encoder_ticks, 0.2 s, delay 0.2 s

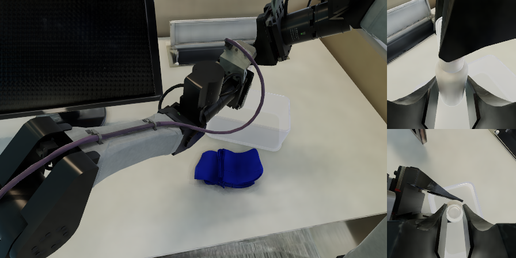R joints 1 109 108 -50 -42 -39, 463 -203 253, 45 68 -58, 83 -55 -1, 20. L joints -49 137 102 34 -1 0, 461 -204 178, 68 -74 -3, -74 -68 0, 36. Camera 58 -6 576, 55 -11 -83, -12 -99 6
2060,3292,3280,1474,1568,1600,20,1495,3608,3204,2430,2039,2047,36

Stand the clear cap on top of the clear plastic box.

2059,3298,3319,1441,1560,1602,0,1495,3607,3203,2430,2040,2047,0
